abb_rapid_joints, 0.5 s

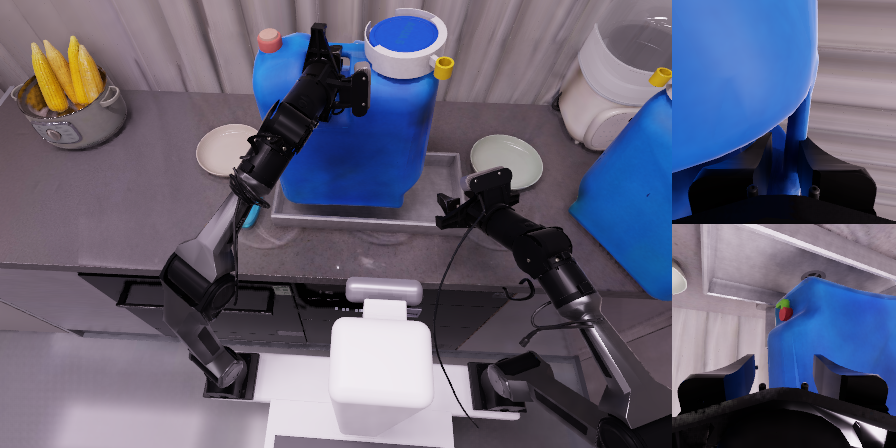R joints 21 58 -54 9 31 -8, 297 -169 238, 79 35 -50, -40 92 1, 55. L joints -35 99 -119 31 39 58, 450 74 433, 95 -27 -13, 15 3 99, 18. Camera -155 43 857, 52 3 -85, 4 -100 -1
T_ROB_R: MoveAbsJ [20.8,57.6,-53.7,8.5,30.9,-7.7], vmax, fine, tool0;
T_ROB_R: g_MoveTo 55.0;
T_ROB_L: MoveAbsJ [-34.7,98.6,-118.6,30.8,39.3,58.1], vmax, fine, tool0;
T_ROB_L: g_MoveTo 17.6;

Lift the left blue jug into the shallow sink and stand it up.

T_ROB_R: g_MoveTo 53.8;
T_ROB_L: MoveAbsJ [-38.0,102.6,-122.8,38.0,42.6,53.8], vmax, fine, tool0;
T_ROB_L: g_MoveTo 0.0;
